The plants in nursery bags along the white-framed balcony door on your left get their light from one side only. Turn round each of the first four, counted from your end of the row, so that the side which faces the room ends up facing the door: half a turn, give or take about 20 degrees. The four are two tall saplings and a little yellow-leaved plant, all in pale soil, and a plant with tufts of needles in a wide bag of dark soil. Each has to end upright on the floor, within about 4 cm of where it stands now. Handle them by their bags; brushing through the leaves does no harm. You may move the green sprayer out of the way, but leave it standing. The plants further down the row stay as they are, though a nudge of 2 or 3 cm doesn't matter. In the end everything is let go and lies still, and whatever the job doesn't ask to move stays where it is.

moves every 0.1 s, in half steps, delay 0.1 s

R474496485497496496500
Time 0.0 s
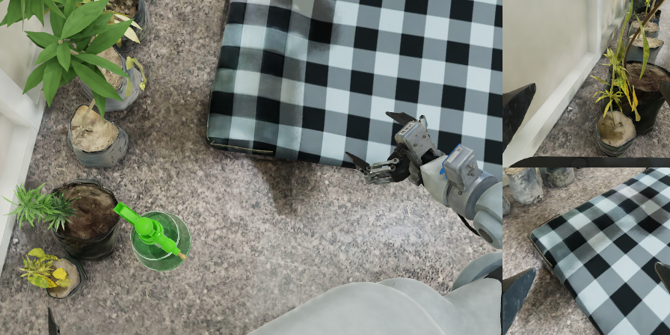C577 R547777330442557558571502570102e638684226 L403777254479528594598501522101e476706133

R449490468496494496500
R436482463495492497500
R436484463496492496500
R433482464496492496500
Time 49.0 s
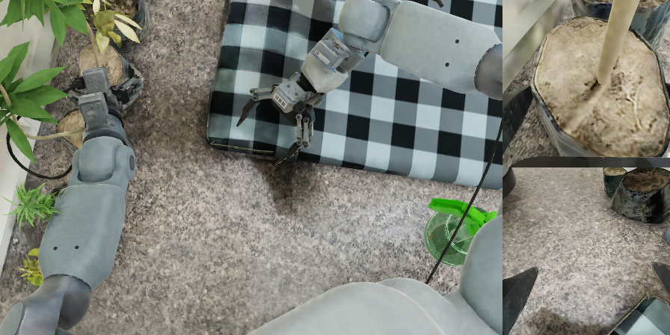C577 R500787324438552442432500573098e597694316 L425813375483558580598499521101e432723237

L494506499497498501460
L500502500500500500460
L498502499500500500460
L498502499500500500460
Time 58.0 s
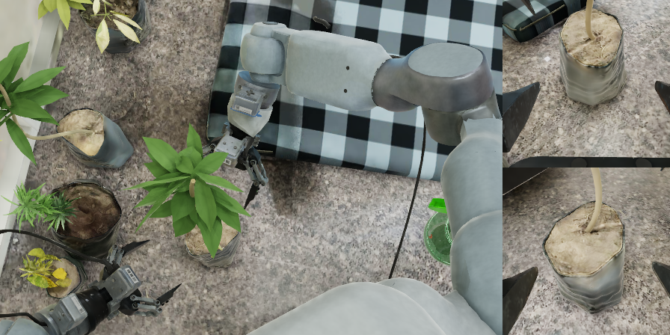C577 R483802301469558425408500539098e566704319 L460797273562556554565501424096e392689176

R503502504 L487480454500480496500
L480478459504476497500
L482484451501480498500
L497490470500490496500
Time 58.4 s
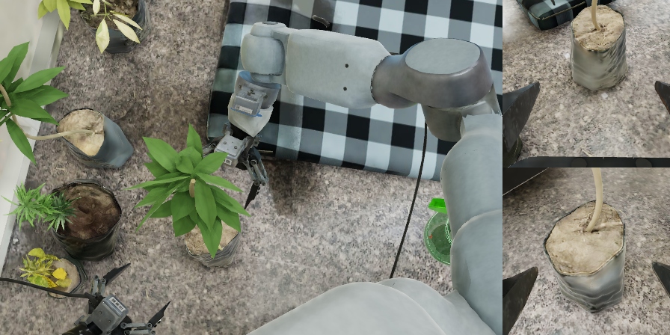C577 R484802301469558425408500538098e566703320 L456793266555555563575501434096e391681168

L496492476499490497506
L491492478501488498506
L494492472499490497500
L496494478499492497500
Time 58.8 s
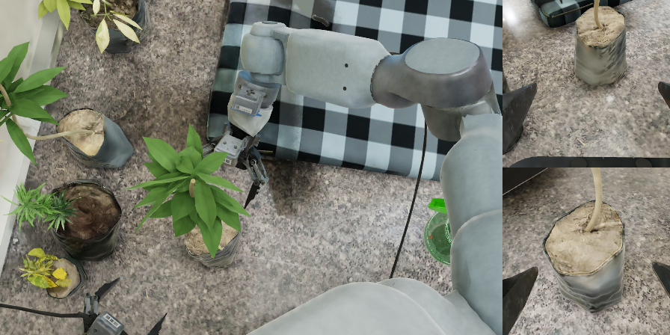C577 R483802301469558425408500538098e566703320 L454791261550553568580500441101e391676165

L495494484500492500500
L496496485498494499500
Re499490506 L499496484499494497500
Re498490508 L496496485501494498500
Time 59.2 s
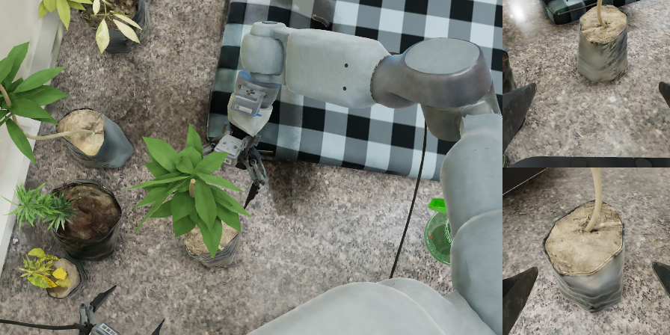C577 R483802301469558425408500538098e566702320 L453790259547553570583500444101e391674164

R504502500 L497498483500494500500
L498498490
L503498495
hold
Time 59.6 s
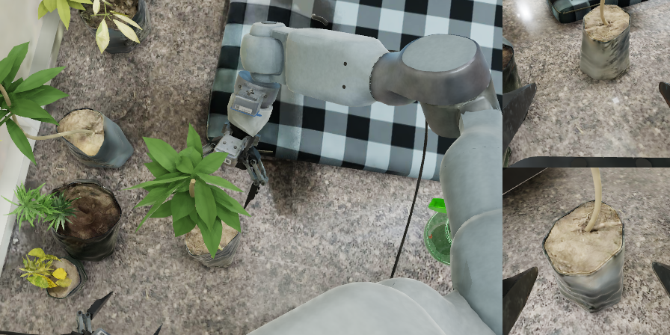C577 R483802301469558425408500538099e565702320 L452789257545553572585501447101e390673163

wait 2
R494518477
R487536454
R487536445
R488532452
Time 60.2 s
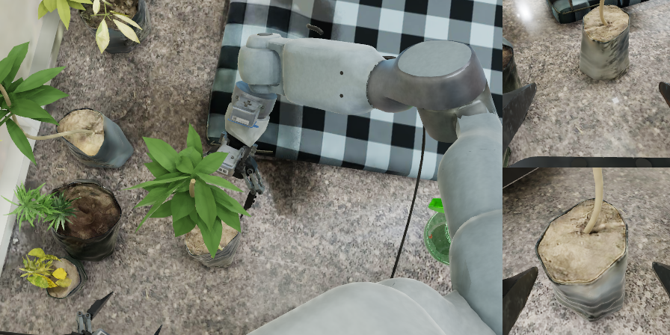C577 R481807295469559425408500538099e564704319 L452789257545553572585500447101e390673163

R486532457
R487534455
R488532461
R494524472e496524480
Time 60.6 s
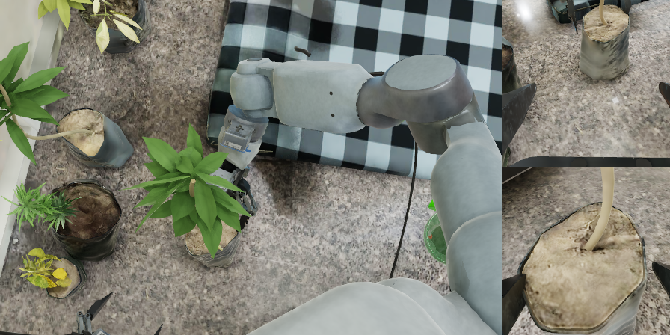C577 R478812288469558425407499538099e561707316 L452789257545553572585500447101e390673163

R500512487500500500460e503516486
R497502496499502502460
R497500501500502500460
R498500499500502500460
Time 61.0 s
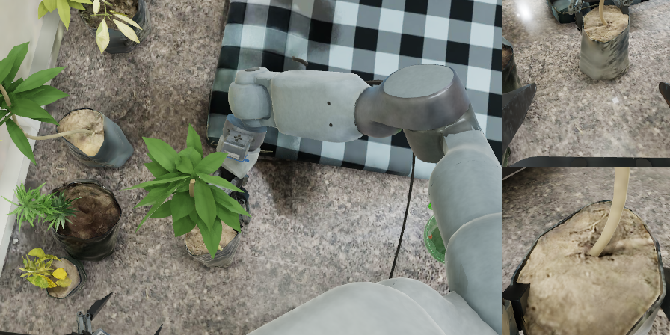C577 R478815285469558425407500538078e561710314 L452789256545553572585500447101e390673163

R496502498500502500460
R496502498500500500460
R496502498500500500460
hold
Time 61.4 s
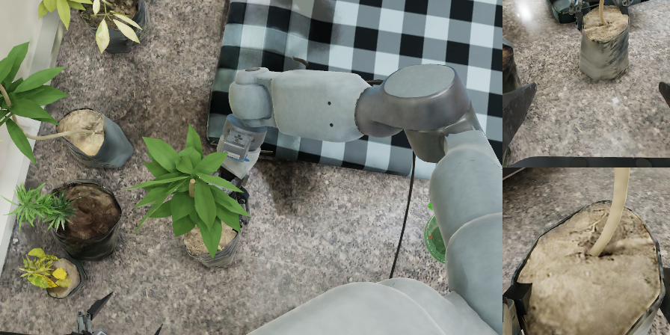C577 R478815285469559425407499538077e562709315 L452789256545553572585500447101e390673163

hold
R498486499
R498470499
R496458498
R483450498
R480462495
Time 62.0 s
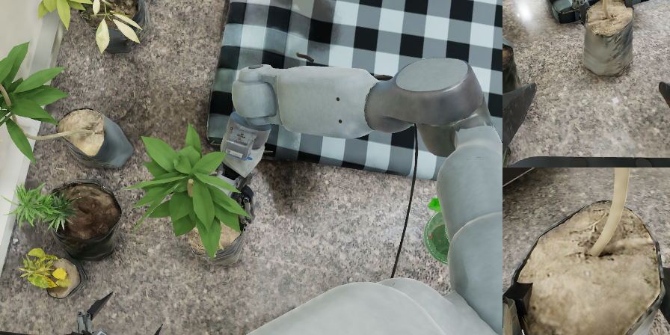C577 R480811286470560426408501538077e565708316 L452789256545553572585500447101e390673163

R483476498
R485484499
R484486501
R485486499
R485484499
R484484501
R484486501
R469486527498512504490
R455486554498524504490
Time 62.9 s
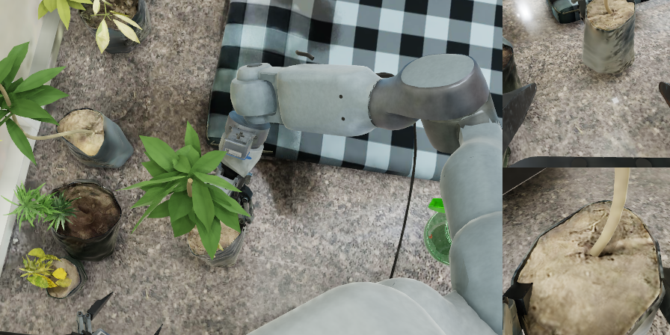C577 R479809286469559426408501540077e566707317 L452789256545553572585500447101e390673163

R454486562498526504490
R456488561498524504490
R454490564500526504490
R454486557500526504490e502510492
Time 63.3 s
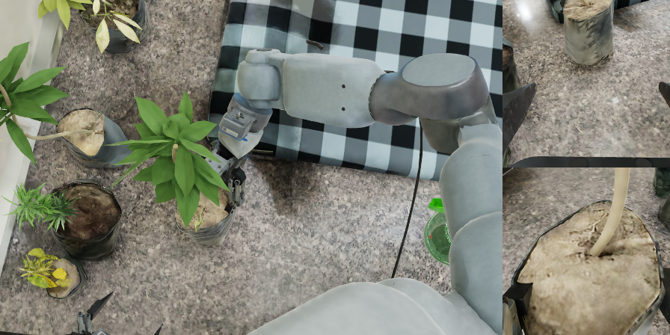C577 R472809299456560433417501556077e566707316 L452789256545553572585500447101e390673163

R454486555498526504490e501512489
R452488561498528504490
R454486557498526504490
R452484556500526504490
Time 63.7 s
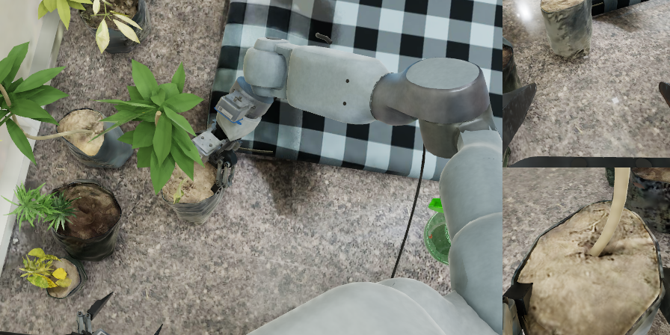C577 R467809310446560441427501568077e566708315 L452789256545553572585500447101e390673163

R450486560500528504490
R453484555497524505490
R453482555497524505490
R449484562500528504490
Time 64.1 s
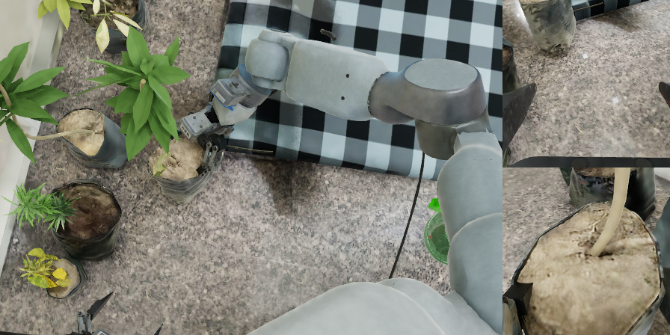C577 R459810322435560453442501581077e565709315 L452789256545553572585500447101e390673163

R454484555500526504490
R454482553499526506490
R449484557499528506490
R455482549500524504490
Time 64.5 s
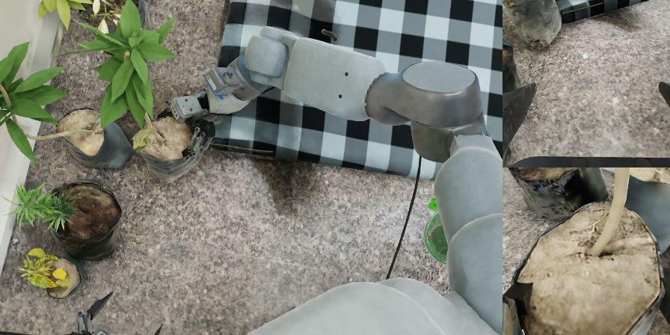C577 R453810332428560465457501590077e564710314 L452789256545553572585500447101e390673163

R454480551498526504490
R450480555497530505490
R454478542499522506490e488514487
R457478546499524506490e489514486
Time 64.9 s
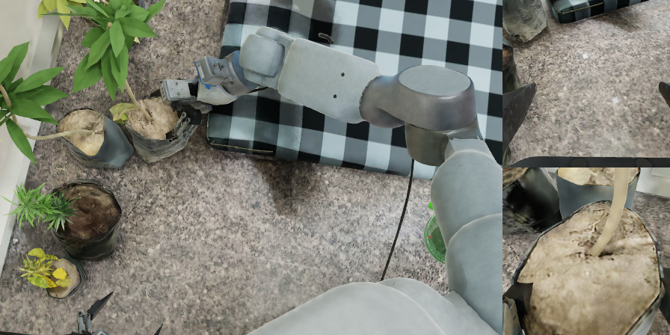C577 R447810343423561479475501597077e562711313 L452789256545553572585500447101e390673163

R451482558499532506490
R459478542501522507490
R456476538499522506490
R451480549500532504490
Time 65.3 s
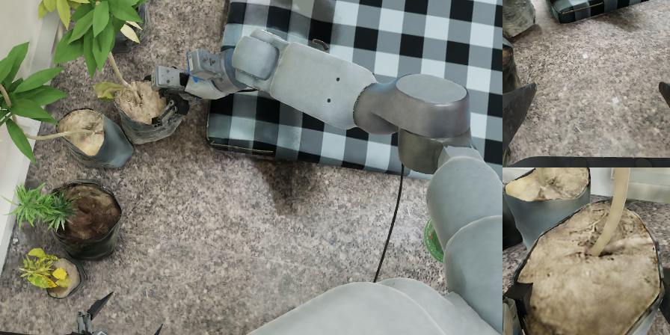C577 R442811353421561496495500600077e560714310 L452789256545553572585500447101e390673163

R441476556501536507490
R437474549500536509490
R439480541499536506490
R446482540499536506490
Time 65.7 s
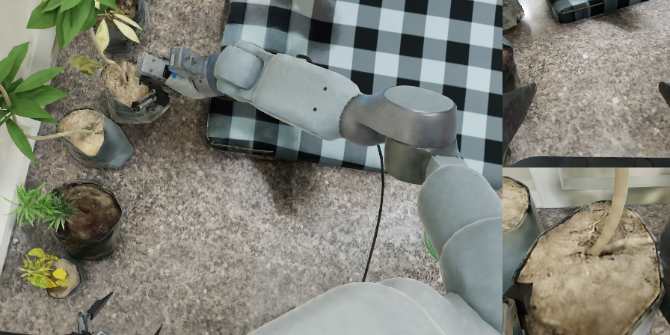C577 R434811363422561515519499598077e555717307 L452789256545553572585500447101e390673163

R451484536499536506490
R453484532499536506490
R464482518500520504490
R469482513500520504490
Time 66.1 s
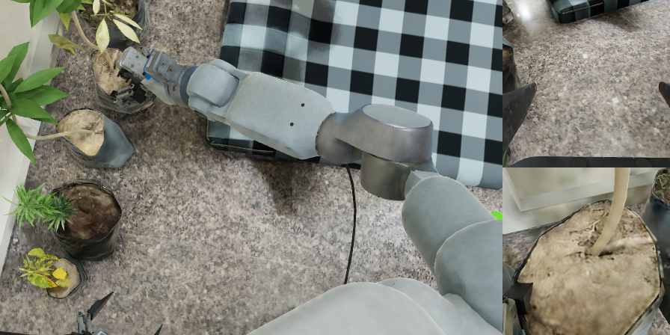C577 R427811369428560534543500590077e548720302 L452789256545553572585500447101e390673163

R472484524502532505490
R473480513501522507490
R474486498499504506490
R484492505
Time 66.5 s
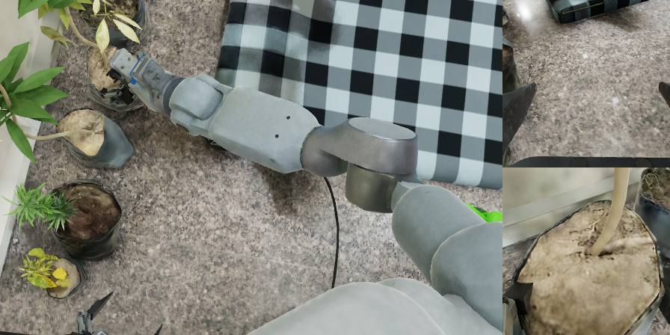C577 R425812371434560544555500583077e544722299 L452789256545553572585500447101e390673163

R487488509
R482482509504500506490
R479484507504500506490e486488511
R481486506e487488513
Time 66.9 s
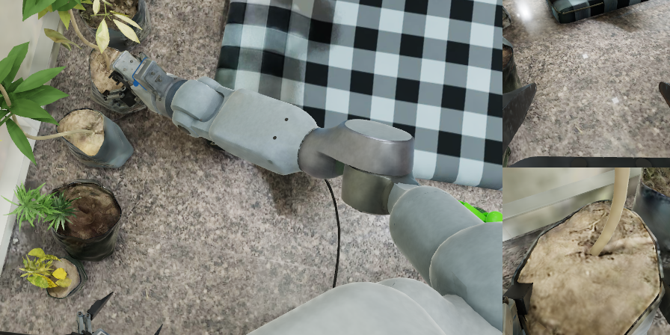C577 R426815372433560545556501583077e542721298 L452789256545553572585500447101e390673163

R484492505
R485496504
R487498503
R493498501
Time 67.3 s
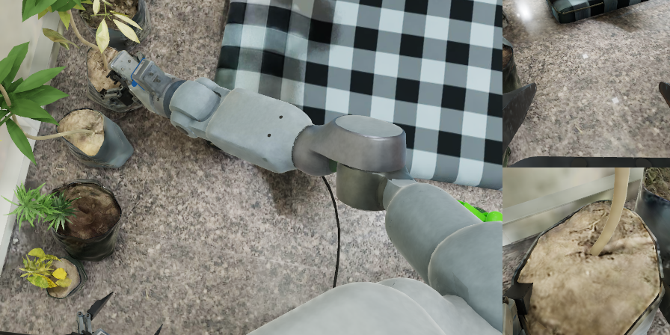C577 R424815373433559545556500583077e540720299 L452789256545553572585500447101e390673163

R494496499
R494496499
R496496500
R496496500
R496496500
R496496500
R496496500
R496498498
R496498498
R496498498
R496498498
R496498498
R496498498
R496498498
R496498498
R496498498
R496498498500500500522 L487506527498486499486
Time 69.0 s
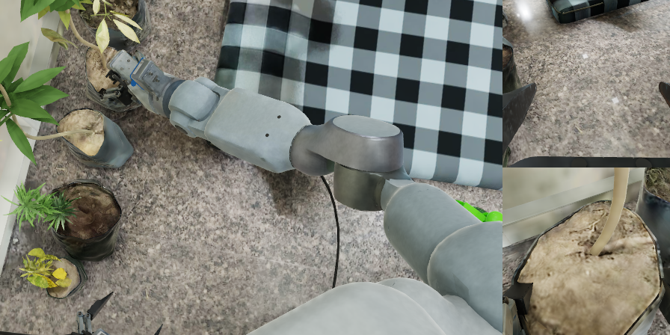C577 R424815373433559545556500583077e539720299 L452789256545553572585500447101e391673163

R498498499500500500522 L471510553496472500486
R499498502500500500518 L480504548499480502490
R507504504498500499506 L481502551499478502483
R512508504 L470508561497470501485
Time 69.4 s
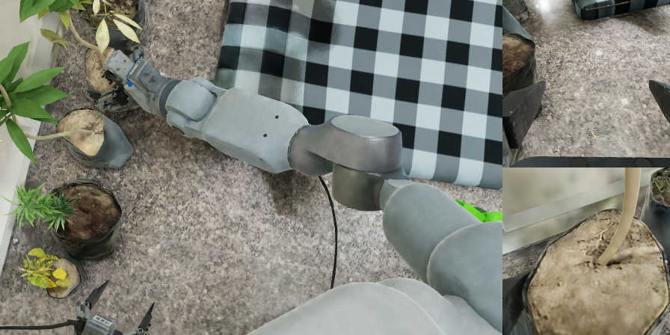C577 R421813372431558544555501584097e539720299 L446792265530556577593500463083e391677164

R513510506 L484500550500480500489
R535492493 L481502538499482502483
R555474478 L473506536497476501485
R557470466 L478504540498476499490
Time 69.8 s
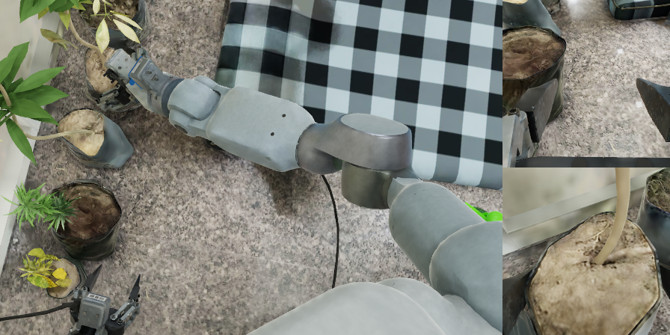C577 R427810371433558545556500583098e547720301 L441793274516558580598500480061e393682165

R539468448500490500489e591498514 L472504533498474499482
R535470439498482499489e584488520 L469506527497472501484
R536482446500482496492 L475506519497476501490
R521488441500474496483 L469506509498474499483e518526491
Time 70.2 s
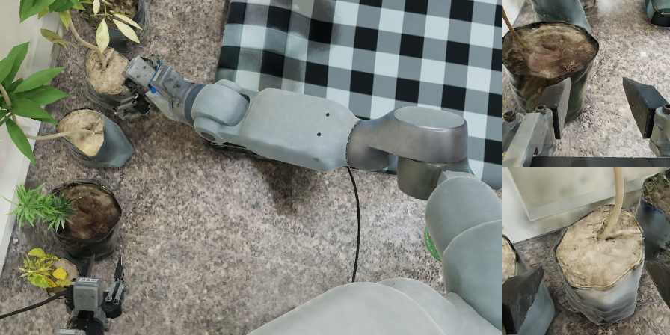C577 R433802362428558539548501588087e563720303 L434795279501560580600500499044e395687165

R511496429498466495485 L454510502496466498485e520526487
R512500439500466496475 L449512490494462499475
R508500444500464496483 L451510487496464500483
R508504444501464494475 L449512481496464498475
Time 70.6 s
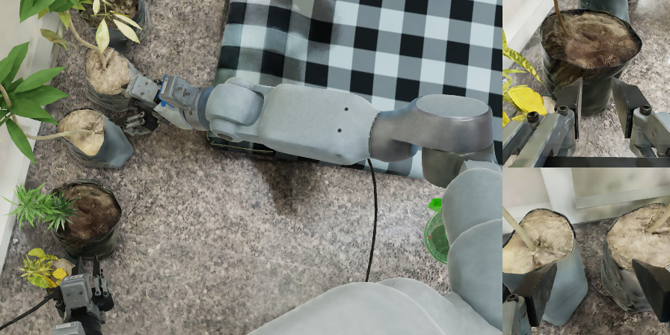C577 R433801348422559521526501596064e569717307 L425797277483562576598500522022e398691164

R508502448501466494483 L448512479497462496482
R507504445501466494475 L470506489498478499492
R508504448503466495483 L494502499
R509506455503468495475
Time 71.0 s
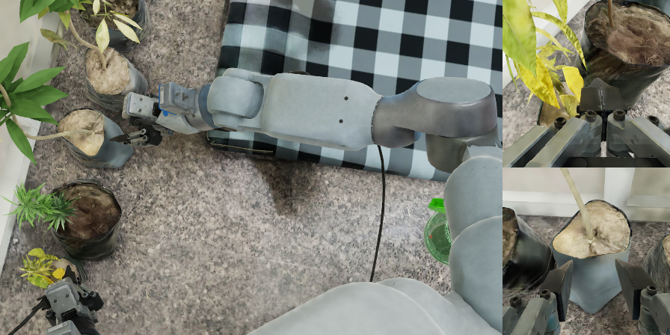C577 R432799333421561497496501600031e569712311 L417799274469564570591500540000e400694163

R511508465501474494483
R509508473500480496490e492498503
R508508488502490496500e497504496
R510508494501494498485
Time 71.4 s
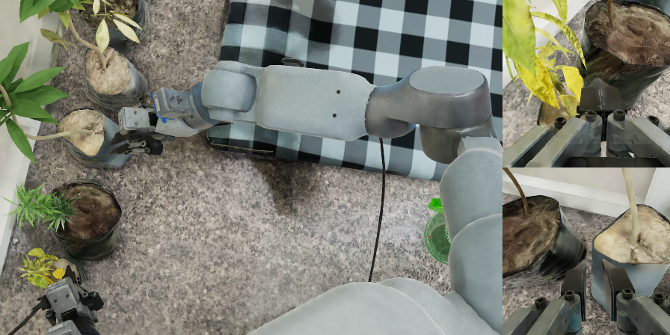C577 R432798327423562485481500598015e567710314 L417799274469564570591500541000e400694163

R511510487500490496485
R508510488500490496493
R508508493502492496500
R511510492502494496500
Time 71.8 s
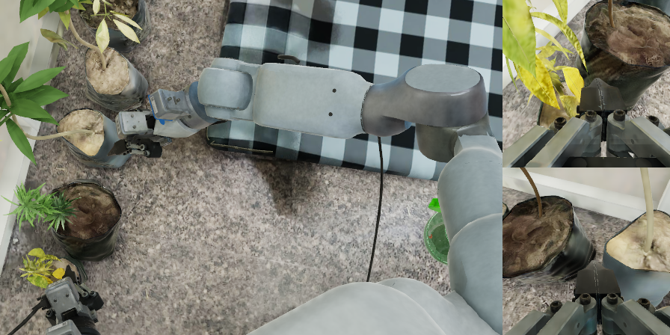C577 R432798323425563479474500596000e565710314 L417799274469564570591500541000e400694163

R509510491501494498500
R507508490501492498500
R509510496500494496500
R509510504
